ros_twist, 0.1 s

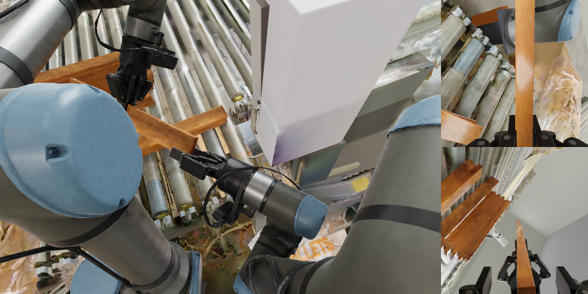R 297 211 242, 26 97 0, -55 15 82, 70. L 367 386 262, -75 18 -64, -62 15 77, 16. Camera 67 -10 743, 45 24 -86, 27 -96 -13

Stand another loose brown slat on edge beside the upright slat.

right_twist: {linear: {x: 0.000, y: 0.000, z: 0.000}, angular: {x: 0.00, y: 0.00, z: 0.00}}
right_gripper: {position: 0.070}
left_twist: {linear: {x: 0.069, y: 0.155, z: 0.110}, angular: {x: -0.09, y: -0.56, z: 0.18}}
left_gripper: {position: 0.000}
